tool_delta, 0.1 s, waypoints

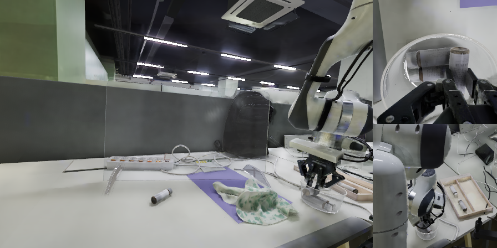R 474 263 524, -4 99 10, -36 -11 93, 23. Camera 308, 1 11 99, 100 -6 0

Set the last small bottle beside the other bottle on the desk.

R501505449500500500477
